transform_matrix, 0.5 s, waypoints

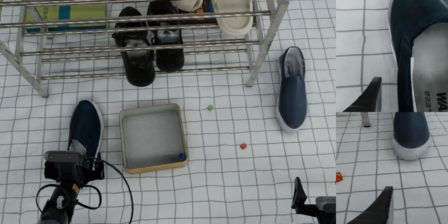R 168 -302 115, 92 0 -40, -1 -100 -1, 100. L 252 314 56, 75 -1 -66, -2 -100 -1, 99. Camera 12 74 1013, 36 0 -93, -1 -100 0
right matrix: 0.401 -0.011 0.916 0.168 -0.017 -1.000 -0.005 -0.302 0.916 -0.014 -0.401 0.115; gripper: 0.100
left matrix: 0.661 -0.021 0.750 0.252 -0.018 -1.000 -0.012 0.314 0.750 -0.005 -0.662 0.056; gripper: 0.099

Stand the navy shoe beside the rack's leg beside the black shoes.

right matrix: 0.401 -0.011 0.916 0.168 -0.017 -1.000 -0.005 -0.303 0.916 -0.013 -0.401 0.115
left matrix: 0.670 -0.019 0.742 0.250 -0.014 -1.000 -0.012 0.316 0.742 -0.002 -0.670 0.053; gripper: 0.058
